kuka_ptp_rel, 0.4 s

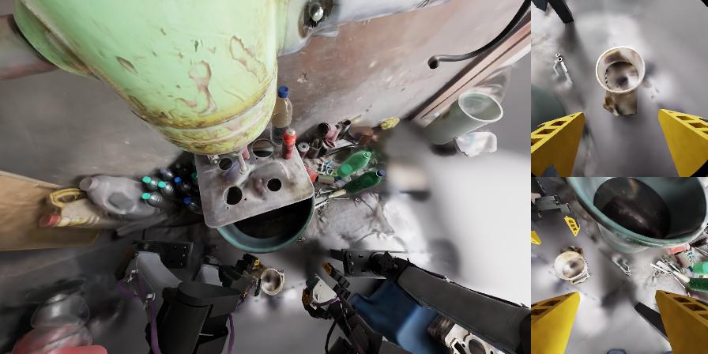R joints 137 99 29 -27 37 84, -59 -168 -34, 49 38 -79, 77 -61 19, 92. L joints -106 149 28 67 1 2, -87 58 -180, -17 -56 -81, -95 30 0, 93. Camera 64 -13 569, 37 4 -93, 4 -100 -3

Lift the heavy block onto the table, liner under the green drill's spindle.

R: PTP_REL {A1 2.16, A2 15.57, A3 0.95, A4 18.12, A5 4.72, A6 1.61}
R: GRIP(92.9)
L: PTP_REL {A1 2.17, A2 5.57, A3 2.80, A4 5.40, A5 3.47, A6 3.66}
